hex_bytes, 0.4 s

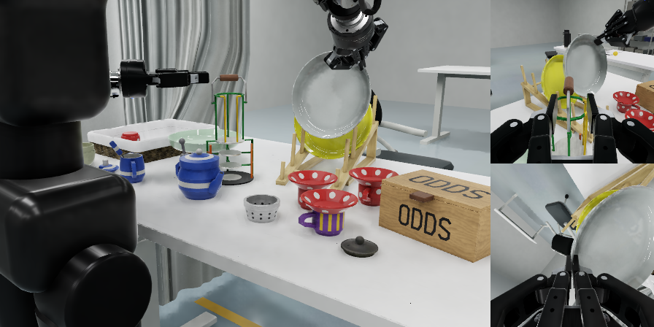R 226 51 966, 32 51 80, -80 59 -6, 5. L -88 81 997, 99 0 16, 16 0 -99, 35. Camera 304, 0 26 97, 100 0 0

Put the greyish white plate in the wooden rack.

64F7C09237B96EE518FFF8008008008008008009DA
